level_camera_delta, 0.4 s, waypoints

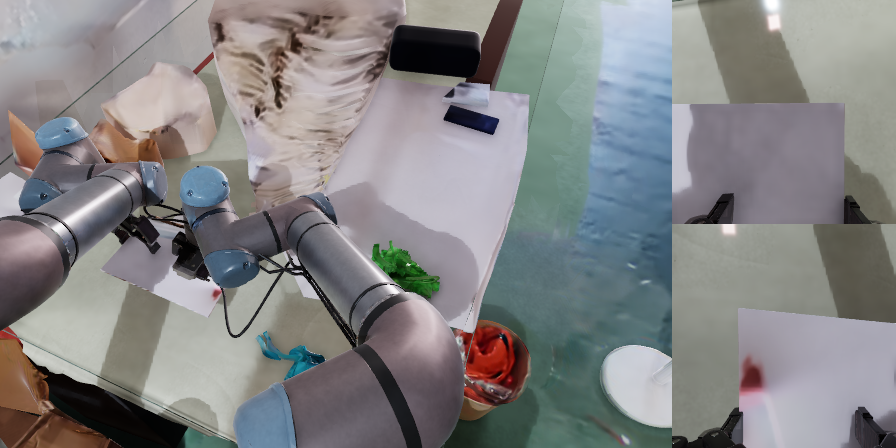R -269 870 537, -19 98 7, -92 -20 35, 87. L -432 869 610, 18 98 -10, -88 21 43, 88. Camera 953, 0 79 61, 100 0 0

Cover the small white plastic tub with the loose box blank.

R528503554500511500499 L536503569500511500500
